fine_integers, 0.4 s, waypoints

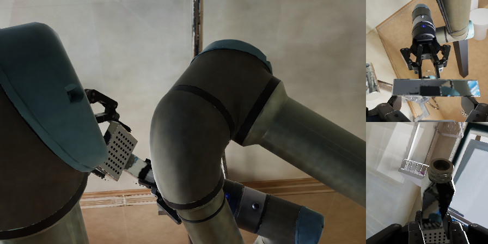R 372 66 297, 41 90 13, -84 43 -34, 34. L 384 124 352, -6 -63 -77, -78 51 -36, 87. Camera -242 69 1167, 64 -7 -76, -11 -99 0
37221,6630,29700,-10020,10769,6497,3385,38422,12375,35155,11378,-24160,8256,8701

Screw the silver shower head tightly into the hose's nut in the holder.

37212,6654,29707,-10019,10766,6504,0,38341,12014,34706,11380,-24130,8251,8701
